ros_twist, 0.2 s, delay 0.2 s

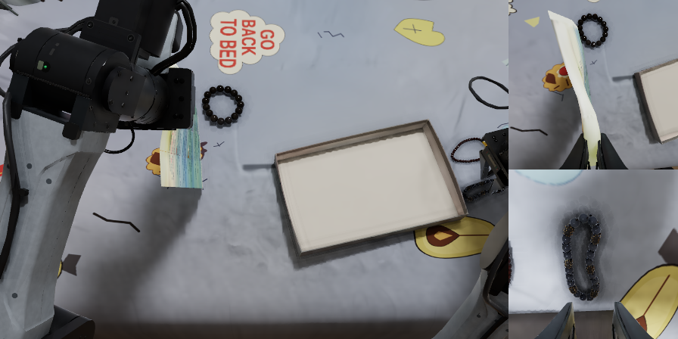R 344 -412 91, -7 3 -100, -96 -29 6, 26. L 340 108 340, 46 -11 -88, -8 -99 8, 8. Camera -1 2 873, 43 -1 -91, 0 -100 0

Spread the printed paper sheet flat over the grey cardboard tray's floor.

right_twist: {linear: {x: -0.030, y: 0.102, z: 0.018}, angular: {x: 0.01, y: 0.01, z: 0.47}}
right_gripper: {position: 0.026}
left_twist: {linear: {x: -0.018, y: -0.006, z: 0.024}, angular: {x: -0.04, y: -0.07, z: 0.00}}
left_gripper: {position: 0.000}
